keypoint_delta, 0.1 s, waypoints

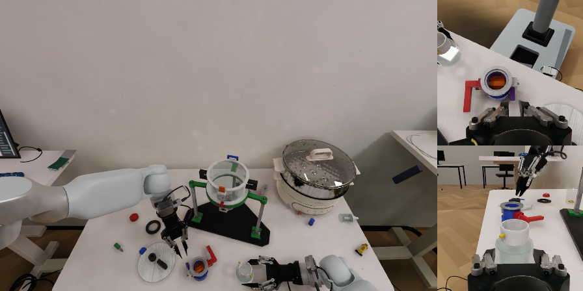R 83 813 260, -94 33 9, 10 1 100, 63. L -131 757 303, 24 88 -42, -88 2 -48, 18. Camera 833, -1 65 76, 100 1 0

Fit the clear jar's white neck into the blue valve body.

R500504501505500540497500459 L500500500496500497504500502
